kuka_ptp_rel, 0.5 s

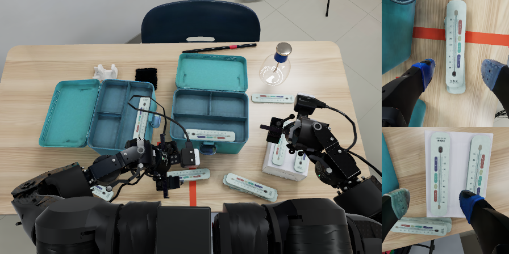R joints 3 58 -19 111 55 -44 -66, 262 -254 158, 34 -10 -94, -27 -96 1, 54. L joints -26 -40 68 104 -32 -25 51, 184 35 92, 4 -42 -91, -100 -9 0, 53. Camera -6 0 888, 37 0 -93, 0 -100 -1

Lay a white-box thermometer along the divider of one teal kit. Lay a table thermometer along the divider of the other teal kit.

R: PTP_REL {A1 -2.85, A2 -6.28, A3 3.76, A4 -3.18, A5 -6.03, A6 4.69, A7 -0.71}
R: GRIP(54.5)
L: PTP_REL {A1 0.37, A2 1.02, A3 0.89, A4 -3.60, A5 2.20, A6 -0.46, A7 -3.36}
L: GRIP(54.3)
